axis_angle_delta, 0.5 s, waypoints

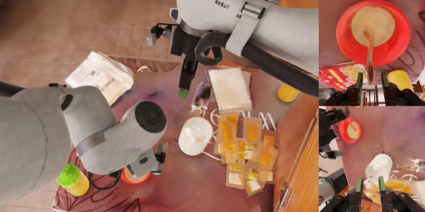R 531 -6 240, -40 9 -91, 91 -13 -40, 28. L 368 178 71, 2 36 -93, -100 3 0, 34. Camera 129 7 849, 49 7 -87, 13 -99 0

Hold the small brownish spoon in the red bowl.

right position: 0.1 0.0 0.0; rotation: 0.09 -0.78 0.62 0.1; gripper: 2.8
left position: 0.2 0.1 0.6; rotation: -0.97 0.07 -0.23 0.5; gripper: 0.0
